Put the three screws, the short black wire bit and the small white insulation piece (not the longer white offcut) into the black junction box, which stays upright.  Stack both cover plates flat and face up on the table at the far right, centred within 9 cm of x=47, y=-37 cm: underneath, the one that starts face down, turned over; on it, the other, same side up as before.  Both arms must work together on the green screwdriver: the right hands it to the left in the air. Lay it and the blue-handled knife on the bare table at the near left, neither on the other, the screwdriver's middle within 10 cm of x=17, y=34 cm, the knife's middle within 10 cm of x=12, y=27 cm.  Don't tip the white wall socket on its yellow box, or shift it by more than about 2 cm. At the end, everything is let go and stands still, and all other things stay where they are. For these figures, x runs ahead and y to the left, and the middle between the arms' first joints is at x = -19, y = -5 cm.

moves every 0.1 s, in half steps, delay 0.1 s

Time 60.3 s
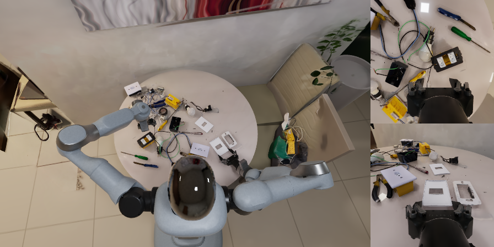C562 R561832377455552573583493556080e640720302 L438800406500599516403504475070e380689334

R515424563536462453490
R523440574540456443490
R524446576542454439490
R530452576542454436490
R528450577543452438490
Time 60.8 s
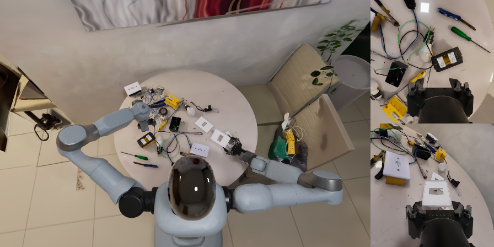C562 R566819393452552571535437570080e643716291 L438800406500599516403504475070e380689334

R528452577542452436490
R527454576542452436490e498502507
R520460580543450438490e496504525
R517474583541452438490
R509488590539452436490
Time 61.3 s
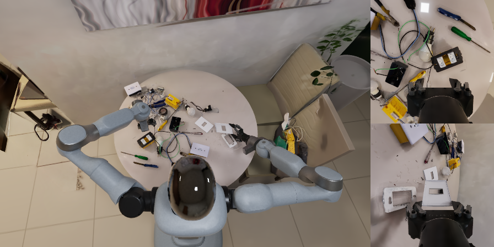C562 R573811412451554569461416539080e641715297 L438800406500599516403504475070e380689334

R503492598542450436490
R503498601542450436490
R506504598542450436490e471504584
R506504598542450436490e469508578
R506506598541452438490
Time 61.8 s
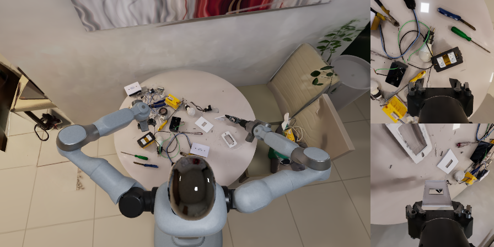C562 R574811436452556568414453479080e635713318 L438800406500599516403504475070e380689334

R504506595538454441490
R507512587535456443490
R511520556524470461490
R515532527514484476490
R523540490505494487490e501520499
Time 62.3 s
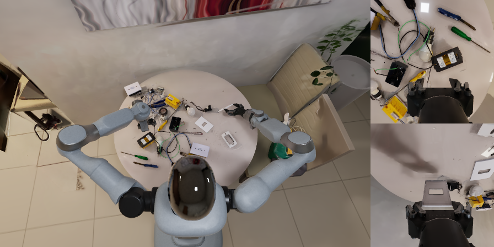C562 R575814453454557568417499444080e627714333 L438800406500599516403504475070e380689334

R524534470e514518479
R527530461
R526532457
R527546453
R529558452
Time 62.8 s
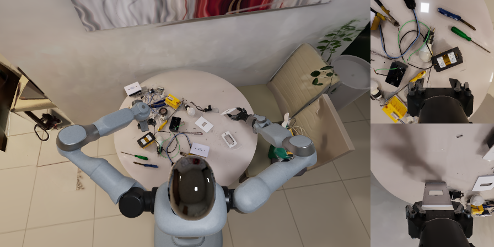C562 R582820446454556569417501444080e629718330 L438800406500599516403504475070e380689334

R524566456
R521566461
R517562471
R512558478
R506548483
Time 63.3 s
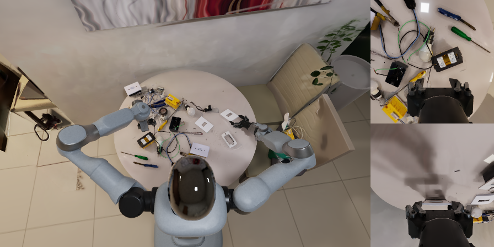C562 R586834439454557569417501444080e629723329 L438800406500599516403504475070e380689334

R505544487e496528501
R503532492e497524500
R500522494
R497512497
R497506497
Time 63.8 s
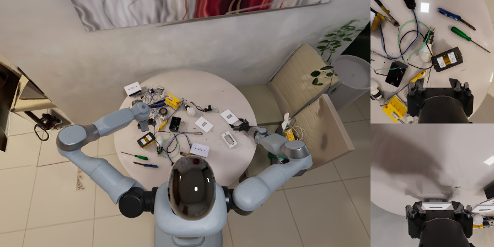C562 R587840438455557568417500444080e628727329 L438800406500599516403504475070e380689334

R497504497
R496504498
R496502498
R499502499
R499502499
hold
R499502499500498500520
R499502499500498500520
R500500500500500500518
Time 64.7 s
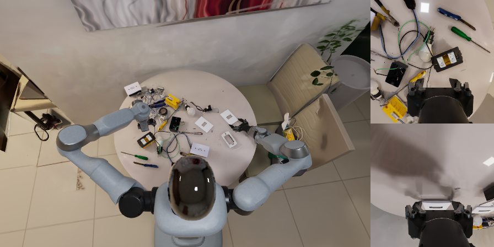C562 R587841437454558567418500443092e628727329 L438800406500599516403504475070e380689334

R500498503500500500507
hold
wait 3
R504490496
R506480492
R503466483497500497500
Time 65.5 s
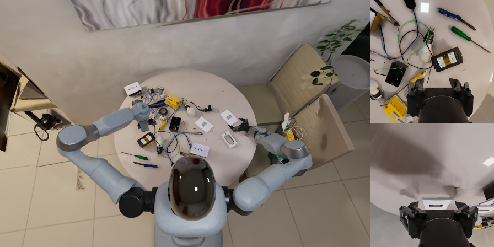C562 R587838437454558567418501443099e629725329 L438800406500599516403504475070e380689334

R495454477493498495500
R461450484488494490494
R432458492481490482494
R397460498475486479495
R387466501473484476500e465464554
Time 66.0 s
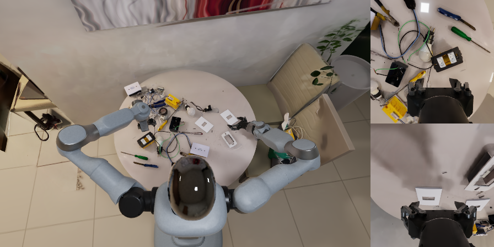C562 R578830433460574555421502439094e629715329 L438800406500599516403504475070e380689334

R378474501473484476500e451474567
R382480503474486478500
R381494496475486479500
R387504496477488478500
R397510492478490479500
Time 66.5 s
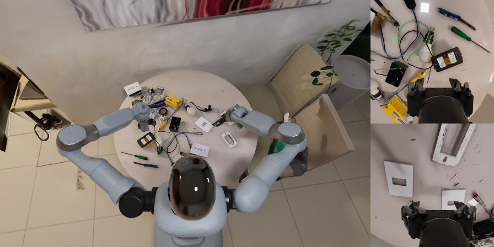C562 R549828431473592528429501430094e613709347 L438800406500599516403504475070e380689334

R403510495482490484500
R434510496488492487500
R456508497492494491500e431474537
R483504499e458474520
R503500506
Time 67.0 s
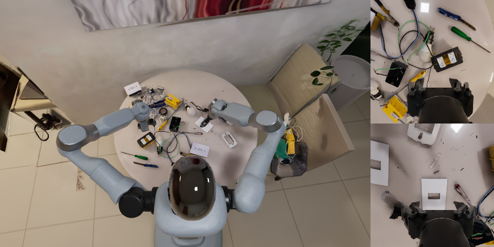C562 R532830430481597517433500425094e596706359 L438800406500599516403504475070e380689334

R506502503
hold
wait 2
R501522501500502500500
R503542506
R501556504500504500500
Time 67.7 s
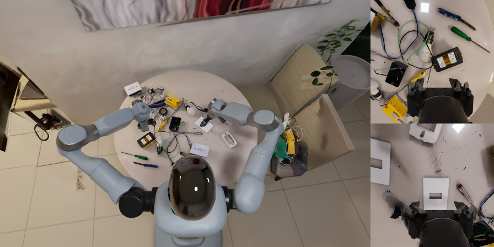C562 R533834431481597518432500426094e593707361 L438800406500599516403504475070e380689334

R500558506e464518517
R499542501e463502516
R504522502
R504506504500500500460
R500502500500500500460
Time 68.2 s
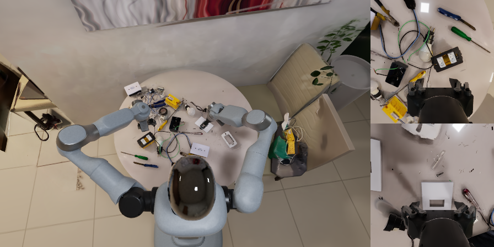C562 R533842432482597518432501427085e588710363 L438800406500599516403504475070e380689334

R502498496499500499460
R502502496499500499460
R500500497500500500460
R500500497500500500460
hold
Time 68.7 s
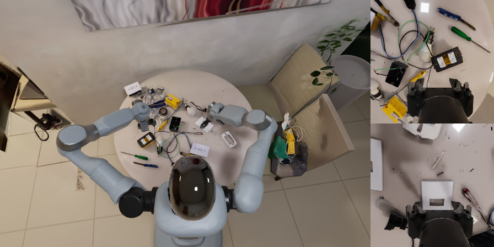C562 R533841432482597518432501427079e589709363 L438800406500599516403504475070e380689334

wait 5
R504486502
R506470503
R524452511500504500490
R541442514500506500490e512446486
R571454527501510501490e516452485
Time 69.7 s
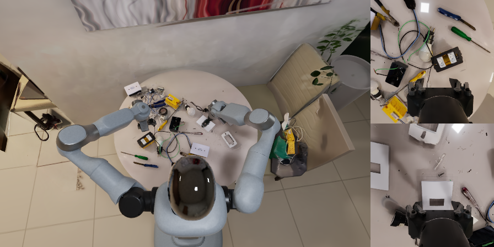C562 R538833432482597517430500429079e591705361 L438800406500599516403504475070e380689334

R594468533503514500490
R613482537501518499490
R612484538500518500490
R613492540501516499490
R613498540501516499490
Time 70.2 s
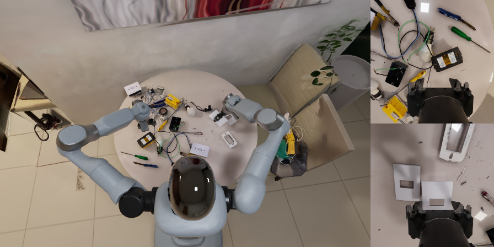C562 R563828440484597520421500439079e597701358 L438800406500599516403504475070e380689334

R596522533500512500490e498520504
R582540530501508499490e490534512
R556550519
R532548511
R511532506
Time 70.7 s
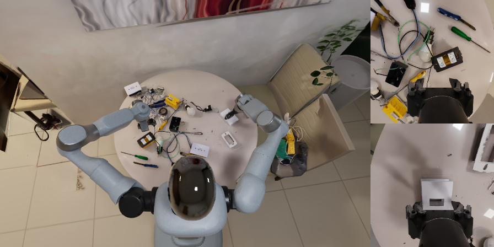C562 R581838445486597521417500444079e598707358 L438800406500599516403504475070e380689334

R504516504
R497504506500500500519
R497500503500500500519
R496500501500500500517
R497500503500500500507
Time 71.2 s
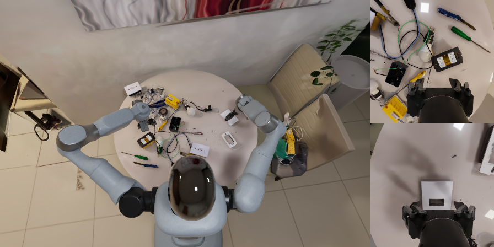C562 R582840446486597521417501444096e597710359 L438800406500599516403504475070e380689334

R496500501
hold
hold
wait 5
R503486497
R505472493
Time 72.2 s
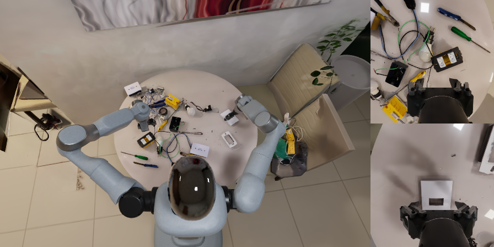C562 R581839446486597521417500444097e597708359 L438800406500599516403504475070e380689334

R498456483497510500500
R487450468494518500500
R452462454492532500460
R431478444486546499460e487458498
R409492431482550501460e468466510
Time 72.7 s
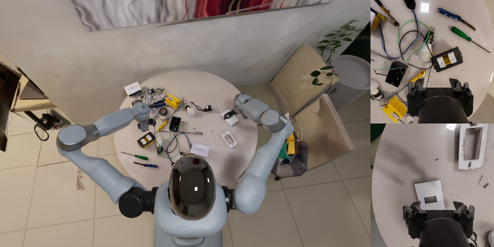C562 R574830437491598517405497468070e599700357 L438800406500599516403504475070e380689334

R415496435483552497460
R412500432482554498460
R411500433482554498468
R424506448486546497483
R437514455489538497494
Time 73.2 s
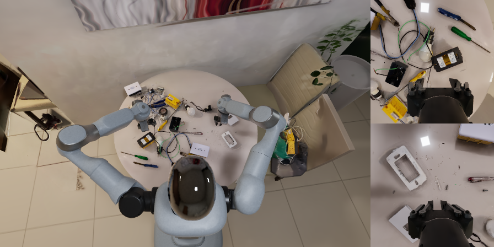C562 R553830421499600503402499519016e590696360 L438800406500599516403504475070e380689334

R463520472493524498500
R479520484496512498500
R495512494e504518502
Re510512499
R503500503
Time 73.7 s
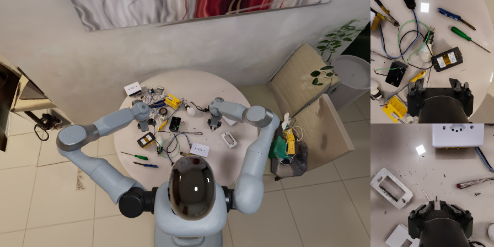C562 R547834416500600499405501531015e586698363 L438800406500599516403504475070e380689334

R504500504
R504500504
R506500503
hold
hold
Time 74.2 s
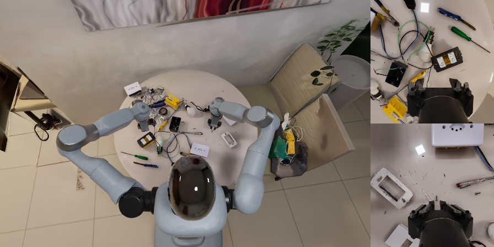C562 R547833417501600499405501531015e587699362 L438800406500599516403504475070e380689334

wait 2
R500504500
R500510500
R499510499
R497510500
R499512501
R497512500e507516499
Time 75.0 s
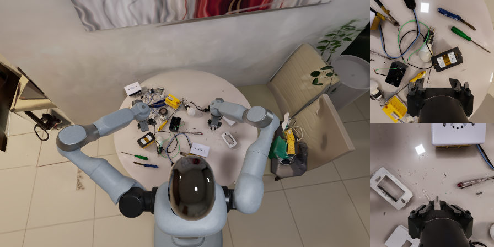C562 R547836417500600500405501532015e587701363 L438800406500599516403504475070e380689334

R499512499e508516500
R497512500
R500510500500498503500
R497510500
R499510499
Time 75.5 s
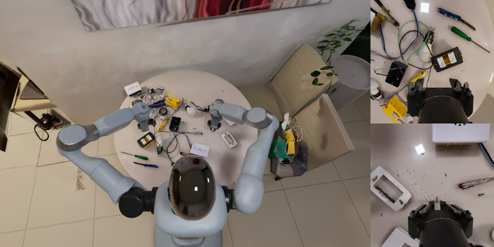C562 R547838417500600500405500531015e587704363 L438800406500599516403504475070e380689334

R499510499
R499508501
R497506500
R497506500
R497506500
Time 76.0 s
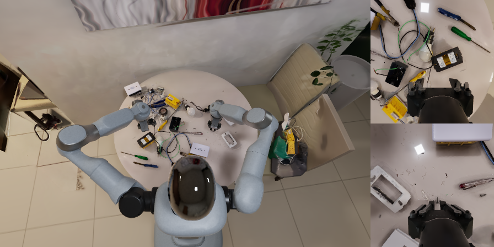C562 R547840417500600500405500531015e587705363 L438800406500599516403504475070e380689334

R497506500
R499506499e506512500
R500500500
hold
hold
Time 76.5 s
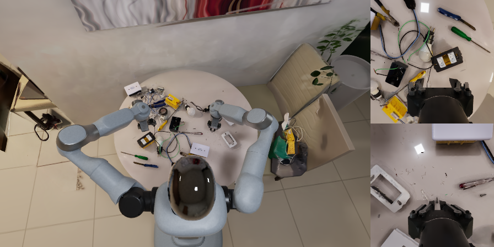C562 R547840417500600500405500531015e588706363 L438800406500599516403504475070e380689334

hold
R500500500500500500485
R500500500500500500485
R500500500500500500492
hold
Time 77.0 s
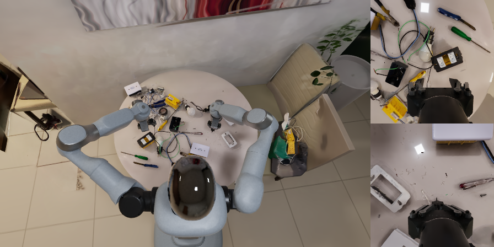C562 R547841417500600500405500531002e588705363 L438800406500599516403504475070e380689334

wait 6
R500486500
R500470500
R480446502503494500498
R463434501504488502498
R429438503510476505498
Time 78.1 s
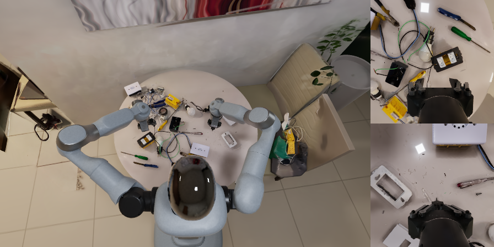C562 R545831418500600501404499527002e588701362 L438800406500599516403504475070e380689334

R406450505513468505498e492484500
R387460499514464506498e484498506
R381464498512464508498
R381466498512462508498
R384464504514462506498
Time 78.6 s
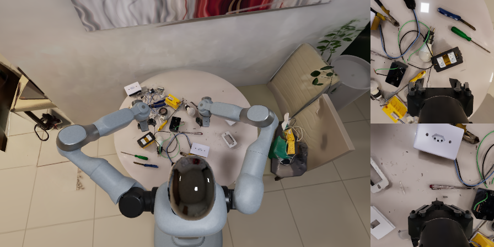C562 R519821420492599513400493496002e584698363 L438800406500599516403504475070e380689334

R387464501515462505498e473514512
R384464501515462505498e475522512
R384472496512466508498
R387476499511466506498
R410508509510470505498
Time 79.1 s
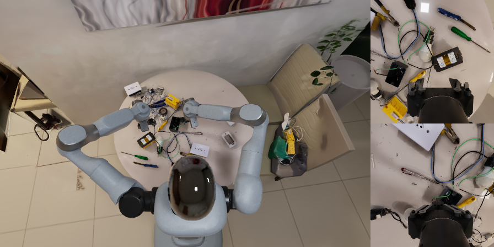C562 R491812421482596522408492463002e575701366 L438800406500599516403504475070e380689334

R429536517510476505498e465556516
R456574517504486502498e473582515
R463592516500490503498
R474584516501494501498
R484568515
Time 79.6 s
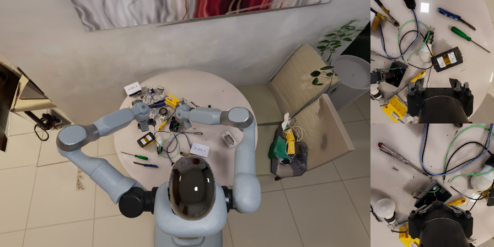C562 R478828426477594524414492450002e566714369 L438800406500599516403504475070e380689334

R490542510
R494526505e494534500
R496510504e501524499
R496504498
hold
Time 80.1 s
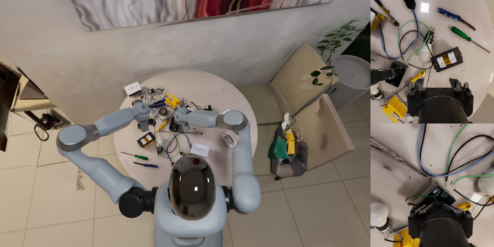C562 R477835427477594524414492450002e563721369 L438800406500599516403504475070e380689334

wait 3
R501500501500498500514
R500500500500498500511
R500500500500500500508
hold
hold
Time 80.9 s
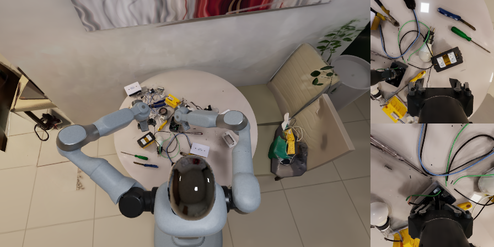C562 R477835427477594524414492449012e563721369 L438800406500599516403504475070e380689334

hold
hold
R504484496
R509470492500496500500
R516434485500492497500
R521408475500490497500
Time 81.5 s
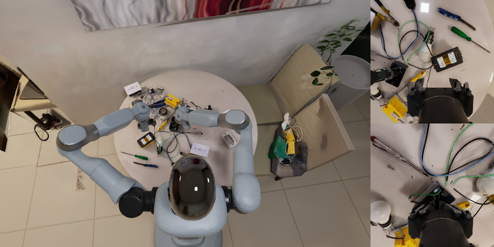C562 R479829425477595523415493447012e567716369 L438800406500599516403504475070e380689334

R531402477501482499500
R543414476500476497500
R567454487499462493500
R584488496499448490500
R608518501498442486500e526454484
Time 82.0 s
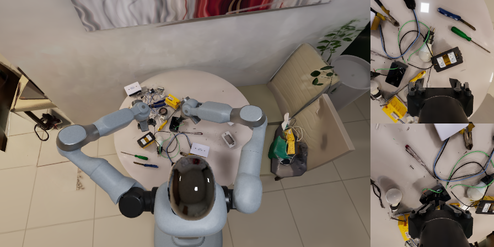C562 R492813421475596515436496424012e578702366 L438800406500599516403504475070e380689334

R614526509499438484500e508450488
R613536513501442486500
R604544515501446486500
R565562508499458487500
R532576508500470492500
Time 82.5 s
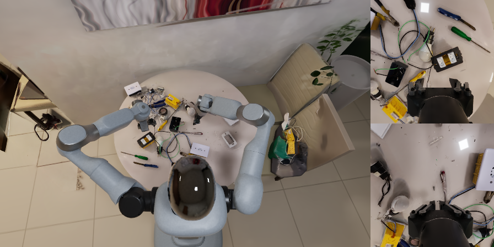C562 R516823423481598504482501402012e579697364 L438800406500599516403504475070e380689334

R504570499499482496500
R503552500499492496500
R496524501
R500510500e504514502
Re508508500
